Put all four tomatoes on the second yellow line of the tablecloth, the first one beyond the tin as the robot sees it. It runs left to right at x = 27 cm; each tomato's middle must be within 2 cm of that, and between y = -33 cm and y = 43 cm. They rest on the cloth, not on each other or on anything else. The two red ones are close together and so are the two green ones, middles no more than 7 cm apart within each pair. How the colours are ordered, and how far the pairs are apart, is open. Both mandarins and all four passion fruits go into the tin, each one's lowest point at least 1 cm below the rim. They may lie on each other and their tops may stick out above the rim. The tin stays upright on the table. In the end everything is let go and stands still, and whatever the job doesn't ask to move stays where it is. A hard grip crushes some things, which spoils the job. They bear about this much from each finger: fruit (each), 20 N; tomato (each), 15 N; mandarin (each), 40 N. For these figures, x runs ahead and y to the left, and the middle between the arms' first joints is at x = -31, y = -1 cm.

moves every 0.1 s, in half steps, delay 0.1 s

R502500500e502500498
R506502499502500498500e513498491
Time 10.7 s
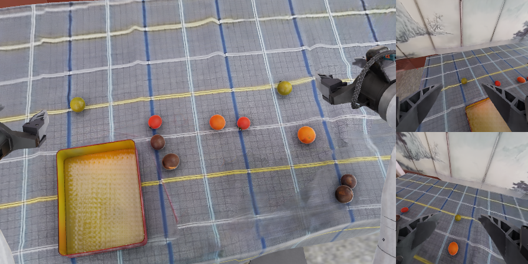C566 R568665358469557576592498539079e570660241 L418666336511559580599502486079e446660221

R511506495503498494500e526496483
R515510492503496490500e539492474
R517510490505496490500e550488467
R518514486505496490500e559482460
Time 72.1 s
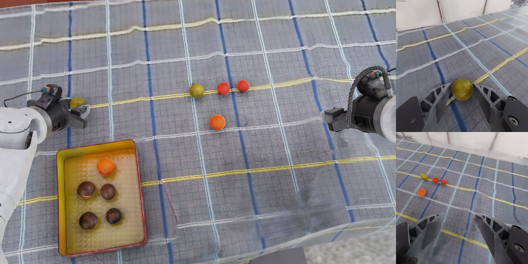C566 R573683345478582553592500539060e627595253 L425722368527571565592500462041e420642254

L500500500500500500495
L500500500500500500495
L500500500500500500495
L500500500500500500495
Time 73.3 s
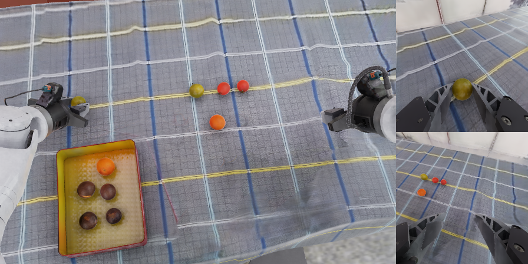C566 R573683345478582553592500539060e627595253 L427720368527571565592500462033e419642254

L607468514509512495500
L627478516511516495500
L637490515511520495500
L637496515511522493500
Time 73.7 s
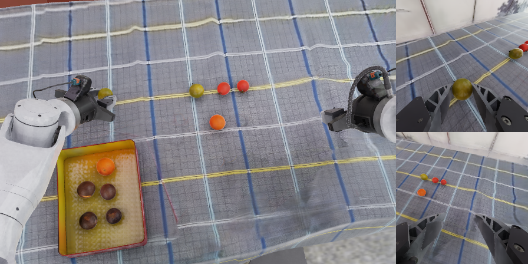C566 R573683345478582553592500539060e627595253 L448714371534566567589500454033e423645253

L633502516511520493500
L631504518511518493500
L615512514509514495500
L597518513504512496500
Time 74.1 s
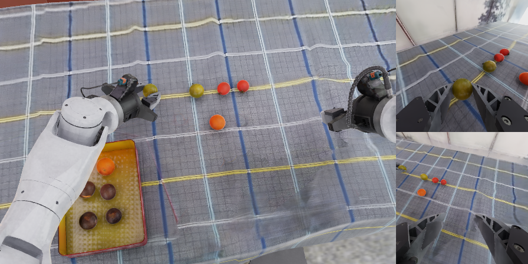C566 R573683345478582553592500539060e627595253 L475715374546559566582500443033e433647258

L563526509502506498500
L539526508
L514524503
L506514503
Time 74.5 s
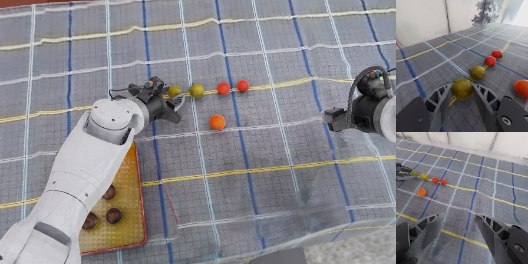C566 R573683345478582553592500539060e627595253 L488720376550557565580500439033e441647263

L498506504
hold
hold
hold
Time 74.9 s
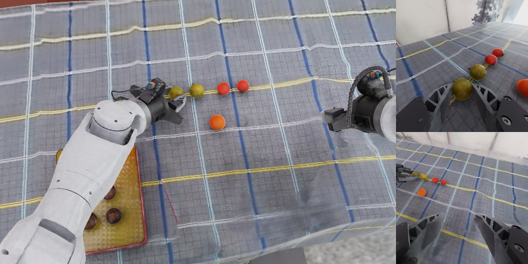C566 R573683345478582553592500539060e627595253 L488721376549558565580500440033e442647264

hold
L500490500500500500524
L500482500500500500524
L505454492498500502515
L509432487493500505500
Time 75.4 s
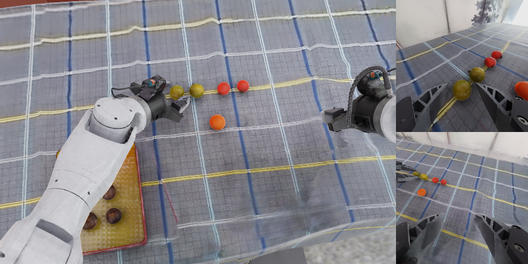C566 R573683345478582553592500539060e627595253 L488718376549558565580500439055e441647263

L533434469485502512500
L550454451476502518500
L572476427465502526500
L582492414458502532500
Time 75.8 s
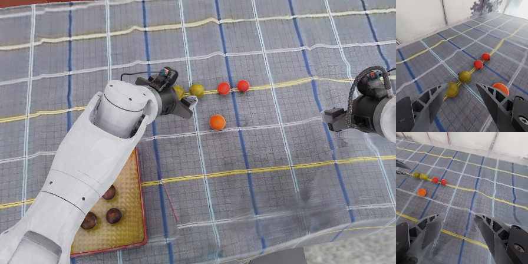C566 R573683345478582553592500539060e627595253 L493709368541574554580500440056e438647261

L587494423465504526500
L571502435474502521500
L535516457486502519500
L515526469493502513500e495470532
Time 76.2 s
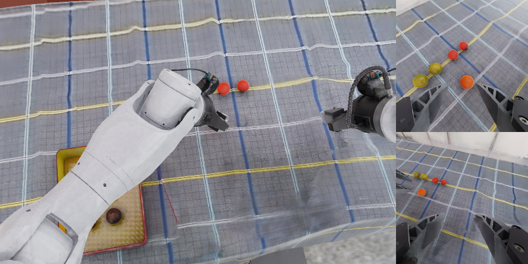C566 R573683345478582553592500539060e627595253 L509709354529588536580498440056e442644268

L504520484497502506500
L494508497
L496502502
hold
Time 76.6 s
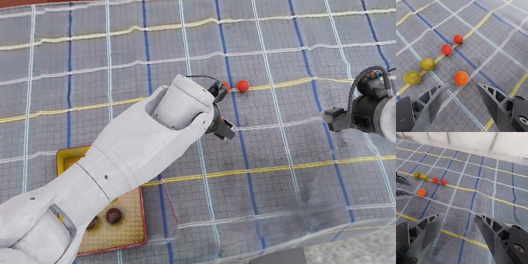C566 R573683345478582553592500539060e627595253 L510712351526590534579500439056e441641271

hold
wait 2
L500506502500500500495
L502514504500500500495
L507532511500500502494
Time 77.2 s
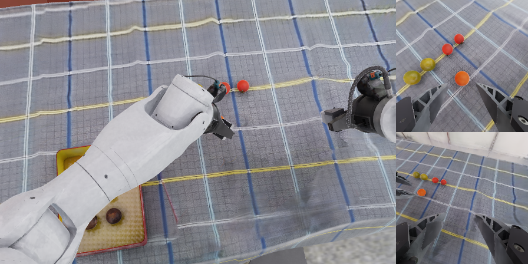C566 R573683345478582553592500539060e627595253 L510712352526590534580500439054e441640272

L514544516500500502494e527480527
L510544515498500502494e525478527
L500536516500502504494
L501522510500500502494
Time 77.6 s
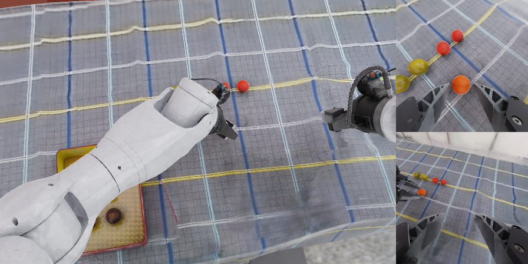C566 R573683345478582553592500539060e627595253 L513720354526591533579499439046e446638275

L502514504500500502494
L502506502502500500494
L500502502502500500494
L500502498500500500494
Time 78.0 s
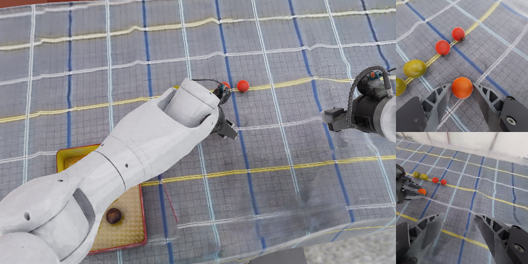C566 R573683345478582553592500539060e627595253 L513722356526591534580500439038e448637276

L500502498498500500494
L500502498500500500494
L500502498500500500494
L502502498500500500494
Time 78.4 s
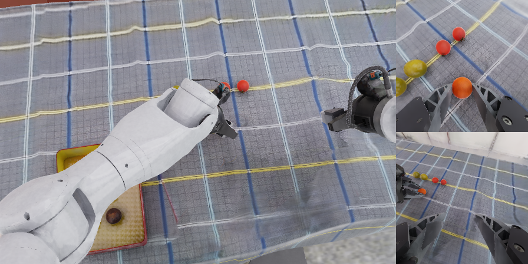C566 R573683345478582553592500539060e627595253 L513722356526591534580500439034e448637276

L500502498500500500495
L500502498500500500495
L500492498500500500506
L500482498
L500446500
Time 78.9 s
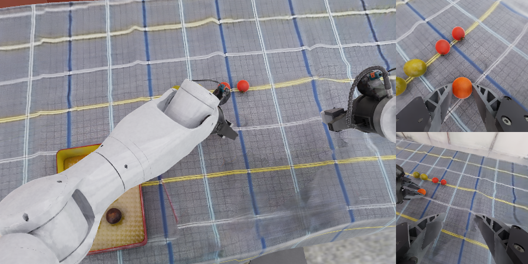C566 R573683345478582553592500539060e627595253 L513722355525591534579500439033e447637276

L502414502
L502400504502508498500e456464517
L500400504502514496500e451450525
L463436490504516502500
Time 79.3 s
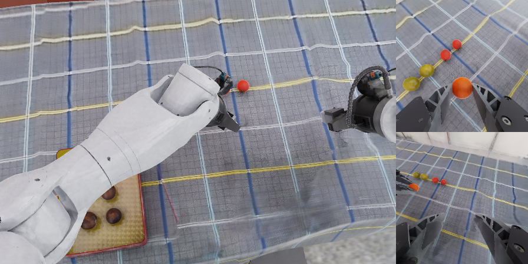C566 R573683345478582553592500539060e627595253 L513707354527591532578499437033e440634277

L447470470502518500500
L415494445502526502500
L400494435502532502500e382428473
L389498428502536502500e385414467
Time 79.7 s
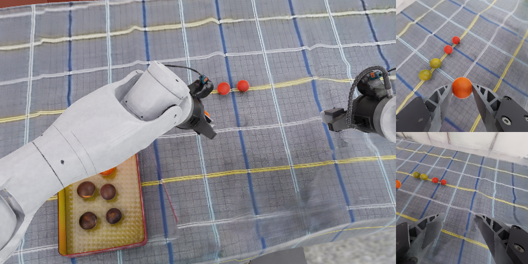C566 R573683345478582553592500539060e627595253 L500702346532590528567499426033e423626274

L387496427502538502500
L385498425500536502500
L389498426500534502500
L399498433502530502500
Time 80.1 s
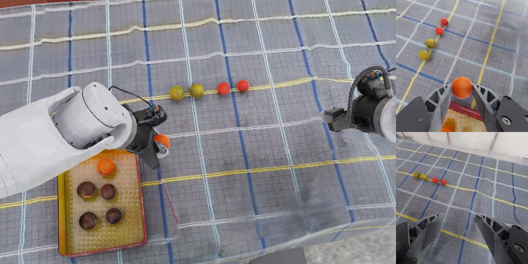C566 R573683345478582553592500539060e627595253 L478701330539590519545499411033e404611265

L408498438502526502500
L436514457500518500500
L459532473500512500500
L479564488500508502500
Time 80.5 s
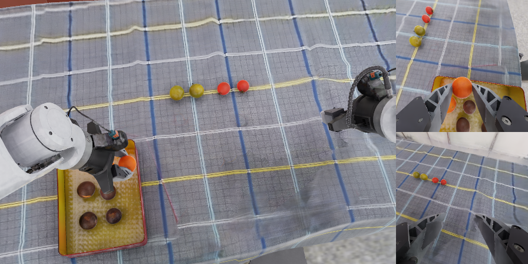C566 R573683345478582553592500539060e627595253 L463703320541590513529500404033e396606256

L487590493498504502500
L497580494
L494560495
L496536500
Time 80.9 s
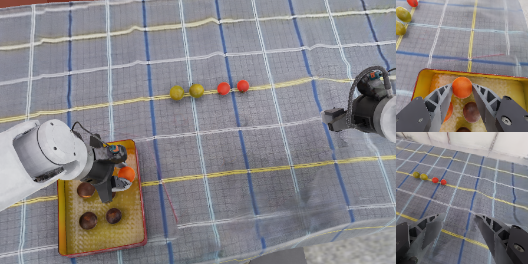C566 R573683345478582553592500539060e627595253 L460717319541591511526500404033e398610258

L498522500
L498510500
hold
hold
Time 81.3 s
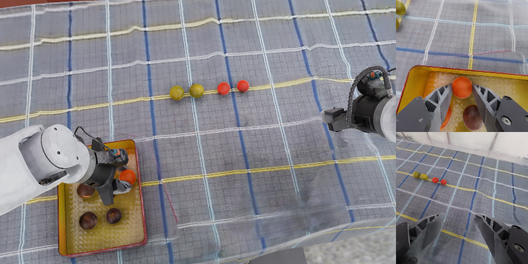C566 R573683345478582553592500539060e627595253 L460721318541591511526500404033e400612259

hold
hold
L500492502500500500528
L500482502500500500528
L496448500502500500518
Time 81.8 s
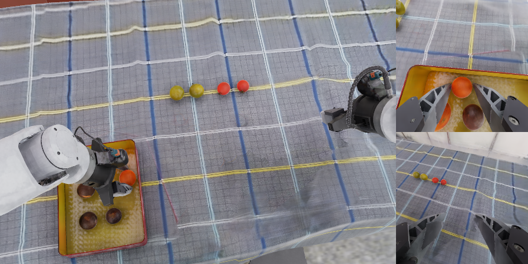C566 R573683345478582553592500539060e627595253 L460721318541591510526499404050e399611258

L492420499
L472394497502494498500
L453384491502488496500
L426400480504474496500
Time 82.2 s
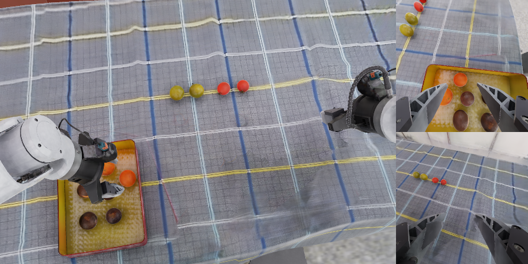C566 R573683345478582553592500539060e627595253 L455705316540591511529499404060e393604251

L409422470504466496500
L394452460503464494500
L389468462505464494500
L399486463502470496500
